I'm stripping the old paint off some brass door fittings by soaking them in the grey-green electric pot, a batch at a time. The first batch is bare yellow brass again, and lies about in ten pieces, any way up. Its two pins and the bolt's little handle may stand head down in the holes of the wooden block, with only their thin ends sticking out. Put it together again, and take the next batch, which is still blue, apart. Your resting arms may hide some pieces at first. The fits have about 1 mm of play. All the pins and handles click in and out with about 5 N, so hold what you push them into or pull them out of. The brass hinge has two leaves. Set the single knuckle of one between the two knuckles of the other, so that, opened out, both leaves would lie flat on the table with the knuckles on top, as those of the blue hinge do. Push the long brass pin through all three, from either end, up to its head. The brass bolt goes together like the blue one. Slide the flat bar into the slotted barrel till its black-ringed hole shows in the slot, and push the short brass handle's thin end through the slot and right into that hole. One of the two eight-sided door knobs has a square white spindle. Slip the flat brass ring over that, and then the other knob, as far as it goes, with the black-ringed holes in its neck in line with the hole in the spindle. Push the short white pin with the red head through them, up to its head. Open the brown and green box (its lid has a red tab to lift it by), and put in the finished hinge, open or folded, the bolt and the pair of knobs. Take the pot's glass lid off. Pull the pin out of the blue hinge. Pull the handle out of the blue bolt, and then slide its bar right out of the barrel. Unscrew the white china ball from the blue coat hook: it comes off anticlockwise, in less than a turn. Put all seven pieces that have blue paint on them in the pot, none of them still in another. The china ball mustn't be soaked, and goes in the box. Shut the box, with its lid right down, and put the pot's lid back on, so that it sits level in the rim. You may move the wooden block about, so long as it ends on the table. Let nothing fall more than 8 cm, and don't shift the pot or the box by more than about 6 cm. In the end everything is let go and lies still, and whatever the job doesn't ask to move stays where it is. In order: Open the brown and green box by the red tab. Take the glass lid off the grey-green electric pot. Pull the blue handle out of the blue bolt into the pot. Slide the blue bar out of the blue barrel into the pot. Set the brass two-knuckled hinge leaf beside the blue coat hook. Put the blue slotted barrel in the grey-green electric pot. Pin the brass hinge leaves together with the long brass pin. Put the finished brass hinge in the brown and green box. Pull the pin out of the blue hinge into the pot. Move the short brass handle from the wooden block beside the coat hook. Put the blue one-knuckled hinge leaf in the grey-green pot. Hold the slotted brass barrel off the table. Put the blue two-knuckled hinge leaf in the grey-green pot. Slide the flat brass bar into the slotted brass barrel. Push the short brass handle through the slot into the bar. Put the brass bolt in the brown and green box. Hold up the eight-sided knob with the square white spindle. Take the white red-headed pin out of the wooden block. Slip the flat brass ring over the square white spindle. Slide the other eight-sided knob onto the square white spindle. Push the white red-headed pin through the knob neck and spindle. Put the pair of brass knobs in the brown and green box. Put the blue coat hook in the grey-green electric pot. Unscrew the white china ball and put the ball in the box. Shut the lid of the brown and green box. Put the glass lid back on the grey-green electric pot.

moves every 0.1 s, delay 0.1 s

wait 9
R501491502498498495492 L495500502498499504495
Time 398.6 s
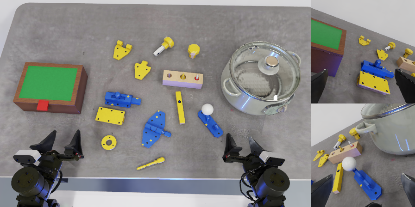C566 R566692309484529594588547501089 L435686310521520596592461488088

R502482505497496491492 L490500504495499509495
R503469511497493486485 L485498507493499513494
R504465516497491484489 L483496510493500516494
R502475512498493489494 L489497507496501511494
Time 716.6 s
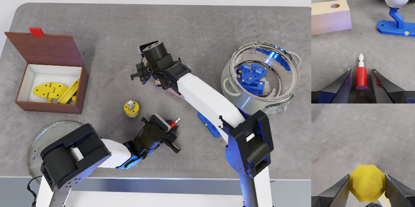C566 R496690371476575562593500536044 L518719327560550562571503430026

R481476478506490501490
R485479486506493501490
R488480486506494500490
R488479483506493500490
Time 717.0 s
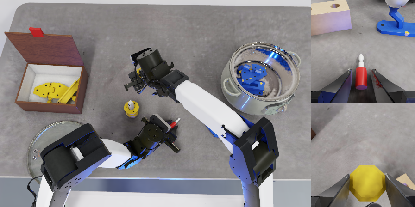C566 R489687362468575558588501548044 L518719327560550562571503430026

R483477476506490501490
R488480485506493501490
R490482485506494501490
R491483483506494501490
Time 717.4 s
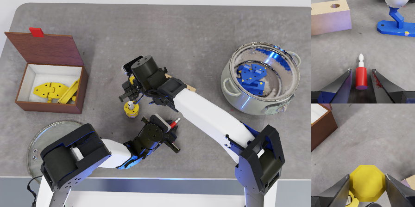C566 R483684353461574554581501558044 L518719327560550562571503430026

R488481481506492502490
R491482489506495502490
R495489496506497502490
R497494498506498502490
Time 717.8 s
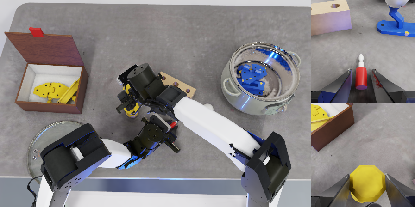C566 R479682344455574550575501566044 L518719327560550562571503430026

R497495498506498502490
R496491501506499502490
R497491505506501502490
R499493507506502502490
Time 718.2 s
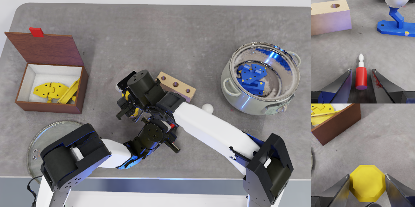C566 R478685340453574548572500570044 L518719327560550562571503430026

R500495508506502502490
R500495509506502502490
R500494509506502502490
R500492509506502502490
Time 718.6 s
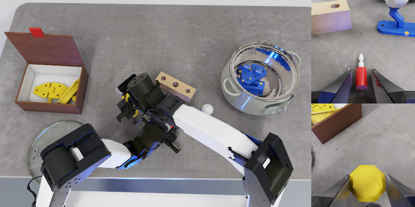C566 R478687340452574548571500570044 L518719327560550562571503430026

R500490509505502502490
R501490508505503501490
R501490508505503501490
R501490508505503501490
R501490509505503501490
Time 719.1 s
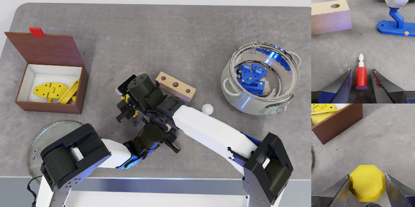C566 R478687340452573548571500571044 L518719327560550562571503430026

R501491507504502501490
R501493505503501501490
R500495503
R501498503
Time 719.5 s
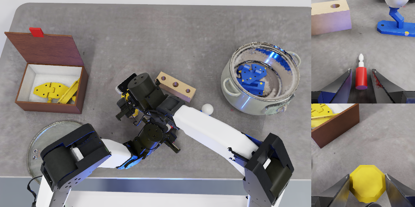C566 R478686341452571552572498569044 L518719327560550562571503430026

R501499501
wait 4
R500503500
R500506500
R500508500
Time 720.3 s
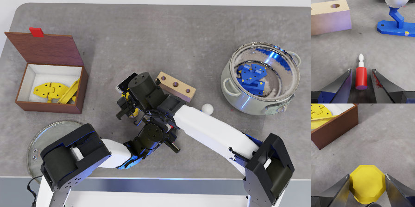C566 R478685342452570552572498569044 L518719327560550562571503430026

R500506500
R500504500
R500504500
R500504500
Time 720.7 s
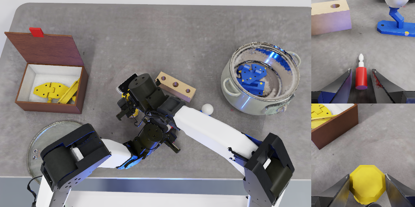C566 R478686342452570553572498569044 L518719327560550562571503430026

R500503500
R500503500
R500503500
R500503500
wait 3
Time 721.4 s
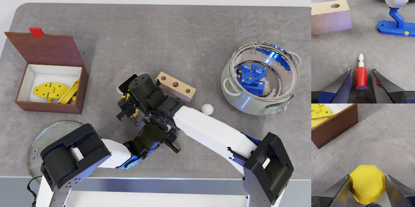C566 R478687342452570552572498569044 L518719327560550562571503430026

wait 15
R500503500
R500506500
R500507500
R500506500
R500503501
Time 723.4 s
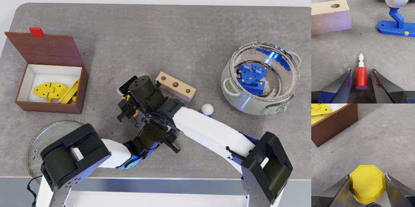C566 R478689342452571552572498569044 L518719327560550562571503430026

hold
hold
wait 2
R500503500
R500506500
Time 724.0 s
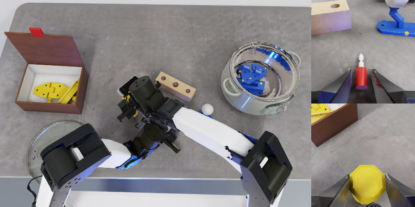C566 R478690342452570552572498569044 L518719327560550562571503430026

R500506500
R500506500500501499490
R500506500
R500505500
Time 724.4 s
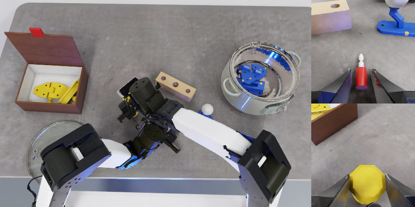C566 R478692342452571552572498569044 L518719327560550562571503430026

R500505500
R500506500
R500505500
R500502500
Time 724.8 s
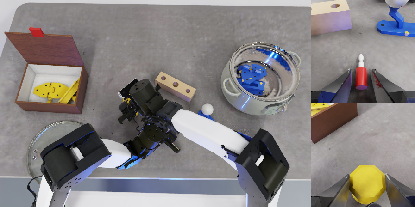C566 R478694342452571552572498569044 L518719327560550562571503430026

hold
hold
hold
hold
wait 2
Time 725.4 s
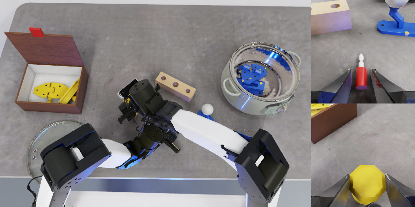C566 R478694342453570553573497569044 L518719327560550562571503430026

R500501500500500500514
R501502500499500500512
R501501500499500500510
hold
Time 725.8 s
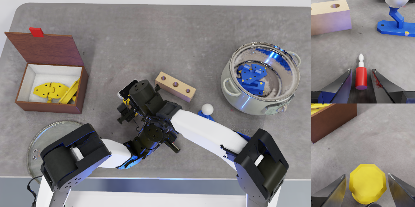C566 R478695342453571553573497569054 L518719327560550562571503430026

hold
hold
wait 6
L495495494
L489490488
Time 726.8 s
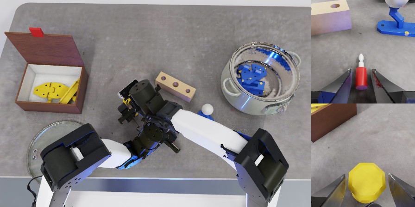C566 R479695342453571552573498569054 L518719327560551562571503429026

L483485482
L480483479
L479483477499500500500
L480482476498500500500
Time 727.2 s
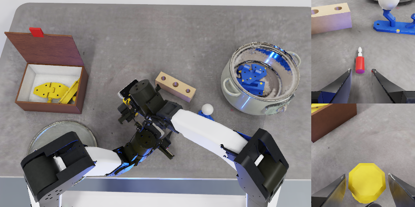C566 R478695342453571552573498569054 L512713320560550562570503429026

L483485474493500502500
L487487473490500503500
L487490470486500505500
L486492467484500506500
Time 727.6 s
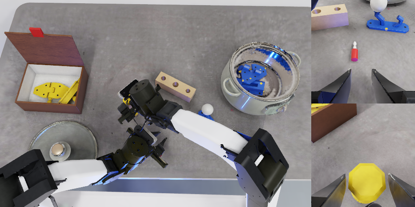C566 R478695342453571552573498569054 L507706311560555558570499428026

L484491466483499507500
L481490466484499507500
L485494476489499505500
L482495478490498505500
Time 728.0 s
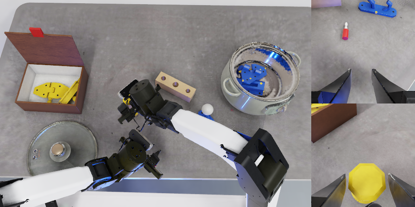C566 R478695342453571552573498569054 L501701299555569547570492429026

L479491475489498505500
L481489477490499504500
R504494495 L477489480491498505500
R508488491 L472487481491497505500
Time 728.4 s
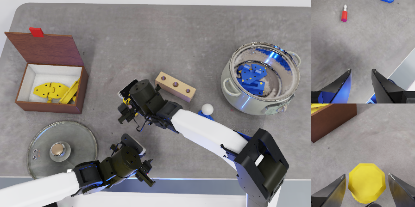C566 R478695342453571552573498569054 L495698292551576540572488431026

R507491491 L478488486493497503500
R509495488500499498500 L480486501496495501500
R513494485499499496500 L480480515499493500500
R511493487500499497500 L484480517501494499500
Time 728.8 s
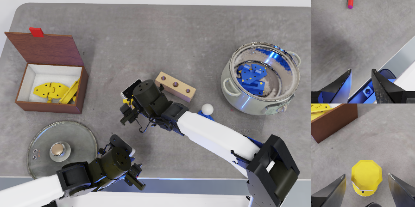C566 R481690339452570553573498569054 L487694287546581535574486435026

R509499491500499495500 L485481519503496498500
R509507491500498492500 L484481522504496498500
R510508491501497490500 L483476527506495497500
R507505494501498493500 L489483518504497498500
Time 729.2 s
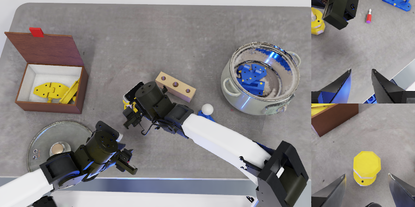C566 R484687335455573552571494570054 L480685298545579543581485443026

R507510495501497491493 L488483516504497499500
R507514495501496488493 L483480520505496499500
R507516494501495486500 L479475525507494498500
R505512496501496489500 L486482516505497498500
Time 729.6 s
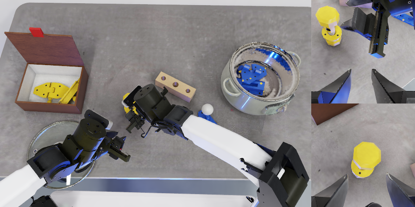C566 R486689333460577551567486573049 L475679306543575550584487448026

R505512496501496489495 L485483514505497499500
R505513496502495488495 L480480516506496499500
R506516495501494486500 L475474520508495499500
R505512497501496489500 L483481513505497500500
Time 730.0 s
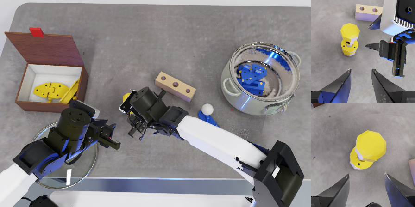C566 R487693332468581549560477576044 L468672313540571558587489453026

R505511497501495489494 L483482510505497500500
R506512496501494488494 L477480511506496501500
R507514495501493486500 L471475514508494501500
R506510496501495489500 L481481510506497501500
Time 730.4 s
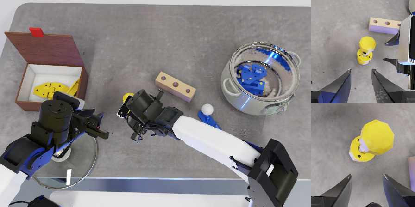C566 R489696330475584548552470580039 L459666318536566566591492458026

R506509496500495489494 L481482507506497501500
R506510496500495488494 L476479507507496501500
R507513495500493486500 L470474508508494502500
R506511495500495489500 L480481505506497502500
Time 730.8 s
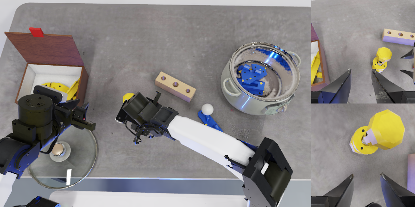C566 R491699329483587547542464583034 L450659322530561573594497465026

R507509496501495489500 L480482503506497502500
R507509496501494488500 L475479502507496503500
R508510495500492486500 L470473502509494504500
R506508496500494490500 L480480501506496503500
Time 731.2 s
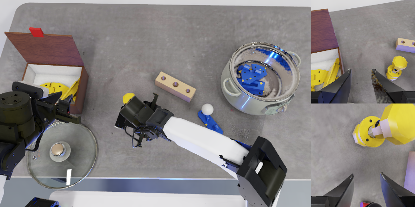C566 R492701328490588547533459585034 L442653324524557579595501470026

R506508496500494490500 L480481498505496503500
R507508495500494488500 L475479497506495504500
R509510494499492486500 L470474496508494506500
R507507496499494489500 L480481496506497504500
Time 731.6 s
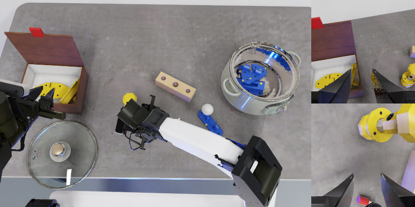C566 R494703326498589546520456587034 L431645324513551585598508480026

R507507496499494489500 L481481494506496505500
R507507495500493488500 L477478491506495506500
R509508494499492486500 L471474490508493507500
R507506496499494490500 L482482492505496505500
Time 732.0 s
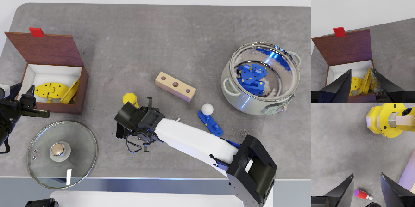C566 R496705325504589545510455589034 L423639323505546589598515487026

R508506496499493488500 L484481490505495505500
R508507495499491486500 L480478487507493506500
R509507494499492486500 L480479487507493506500
R510506494499491484500 L489484490508493501500
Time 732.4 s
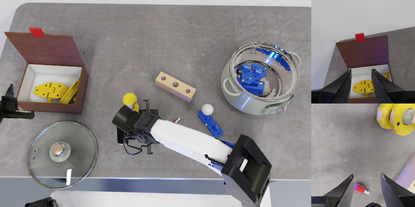C566 R498707324513588545494456589034 L413630319491538592597523500026

R511506494498489482500 L494488492509491496500
R512506493497487479500 L498493495510490490500
R513505493497486479500 L501498497511490486500
R513503494497486479500 L504500498510492485500
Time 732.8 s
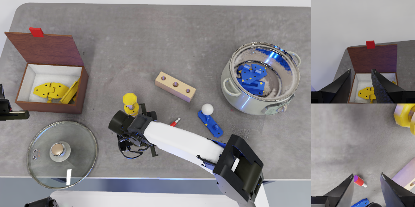C566 R500708322524586546474460588034 L412627317484529594598517511026

R512503494497486479500 L503498498510492486500
R512502494496486478500 L501497498507495491500
R512501494496486478500 L499497498504497496500
R512500495496486478500 L499497499
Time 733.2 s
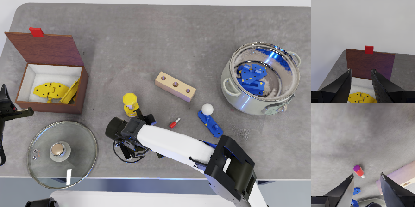C566 R503708320535581547452472583034 L413628317481523595598502519026

R511500495495486479500 L499498499
R511502497495487480500 L500498498
R512503499496488481500 L500499498
R512505502497492486500
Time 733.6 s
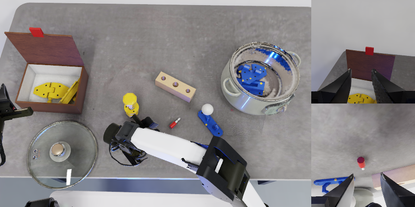C566 R506708319544575550435488575034 L413628316481522596598501519026

R510506502498495491500
R510508502498497493500
R510509502498497494500
R509509503498498494500
